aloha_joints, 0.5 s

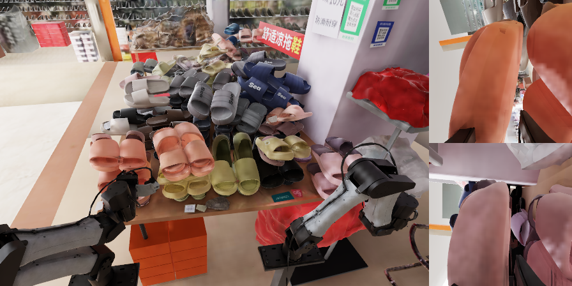R joints -89 119 43 79 -79 86, 173 -676 70, 99 -17 1, -1 -11 -99, 25. L joints -42 47 7 41 -48 100, 271 235 148, 99 11 2, 0 15 -99, 29. Camera -367 6 711, 80 -11 -58, -14 -99 0
[-0.736, 0.815, 0.129, 0.709, -0.846, 1.742, 0.30, -1.552, 2.084, 0.743, 1.375, -1.382, 1.498, 0.26]

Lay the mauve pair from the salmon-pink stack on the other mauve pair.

[-0.737, 0.815, 0.129, 0.709, -0.846, 1.742, 0.00, -1.553, 2.115, 0.728, 1.340, -1.374, 1.480, 0.00]
